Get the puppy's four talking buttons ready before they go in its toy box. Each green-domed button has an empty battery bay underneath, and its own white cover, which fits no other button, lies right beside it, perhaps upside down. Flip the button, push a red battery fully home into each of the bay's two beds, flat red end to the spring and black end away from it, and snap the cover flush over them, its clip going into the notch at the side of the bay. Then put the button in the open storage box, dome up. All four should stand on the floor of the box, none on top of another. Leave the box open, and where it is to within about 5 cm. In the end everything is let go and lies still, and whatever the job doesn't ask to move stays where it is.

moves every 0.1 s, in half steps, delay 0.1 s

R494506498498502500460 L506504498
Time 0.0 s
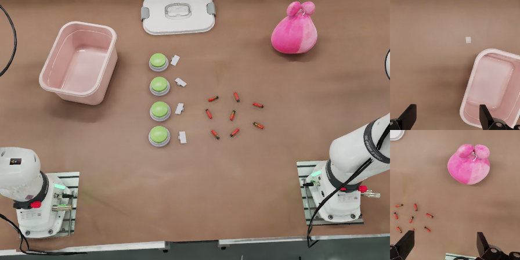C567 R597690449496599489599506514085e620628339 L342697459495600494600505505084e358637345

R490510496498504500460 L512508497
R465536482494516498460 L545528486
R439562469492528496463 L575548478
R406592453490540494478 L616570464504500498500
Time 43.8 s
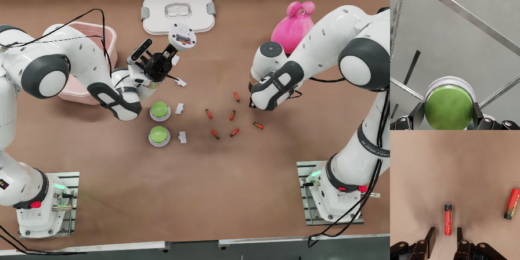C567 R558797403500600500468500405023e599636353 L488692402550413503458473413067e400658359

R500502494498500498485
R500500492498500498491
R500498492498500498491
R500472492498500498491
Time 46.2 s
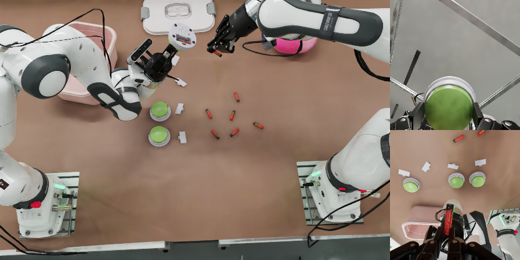C567 R508700401436576497498495400010e632627319 L488692402550413503458473413067e400658359

R429328487508488538491
R428372489508490532491
R426412490507492524491
R436466495505496514491
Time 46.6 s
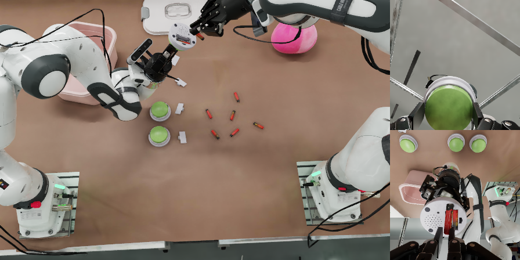C567 R496678399422563495505499400009e633627321 L488692402550413503458473413067e400658359

R442500503504500508491
R463508510
R481500511
R496486510
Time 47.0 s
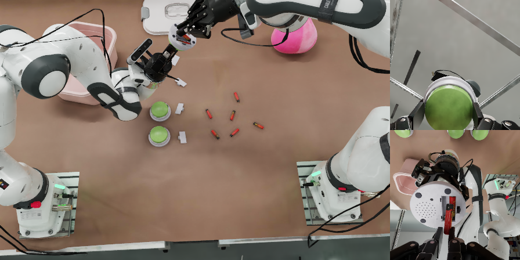C567 R487680397420560494507500400009e629626323 L488692402550413503458473413067e400658359

R502474508
R506472504
R506478502
R508486500
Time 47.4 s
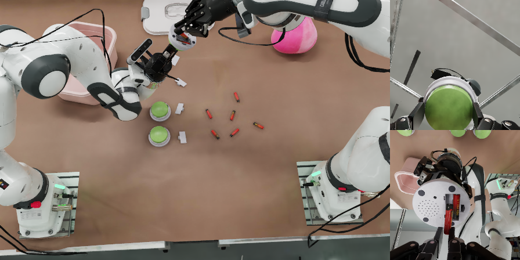C567 R486678399420559495507501400009e627626324 L488692402550413503458473413067e400658359

R510492498
R510496496
R508500496
R508504496
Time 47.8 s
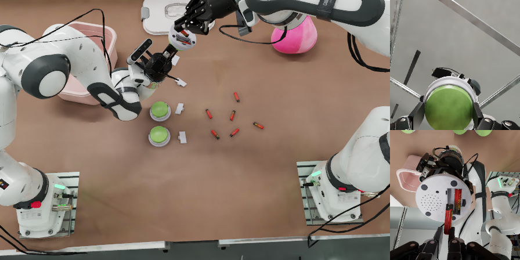C567 R486676399419558496506501400009e628626324 L488692402550413503458473413067e400658359

R506508496
R506510496
R504508494
R502504496
